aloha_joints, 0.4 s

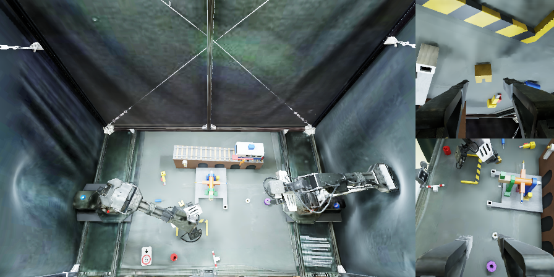R joints 6 -49 35 0 66 0, -27 -236 285, -6 59 -81, 99 12 1, 30. L joints -18 23 12 21 77 34, -26 131 39, 45 24 -86, -46 89 0, 42. Camera -228 7 1228, 44 0 -90, 0 -100 0
[-0.322, 0.402, 0.216, 0.362, 1.347, 0.595, 0.67, 0.109, -0.850, 0.617, -0.006, 1.149, 0.006, 0.48]

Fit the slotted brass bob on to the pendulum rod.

[-0.294, 0.417, 0.250, 0.371, 1.301, 0.577, 0.68, 0.109, -0.850, 0.617, -0.006, 1.149, 0.006, 0.50]
